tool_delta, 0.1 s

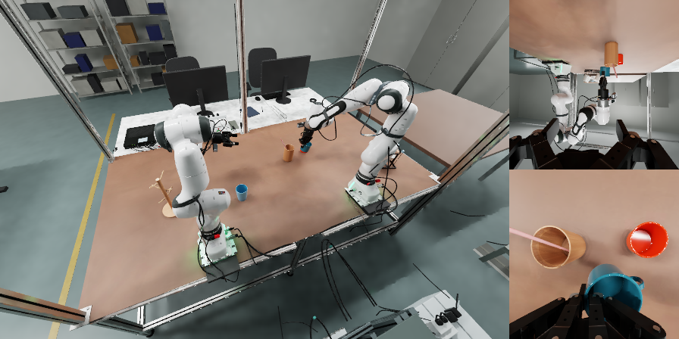R 380 939 1192, -14 99 -4, 85 14 52, 8. L -110 768 1049, 97 20 16, -16 0 99, 89. Camera 1093, 0 71 71, 100 0 0

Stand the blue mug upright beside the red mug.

R482541528491496493493 L500500500500500500501
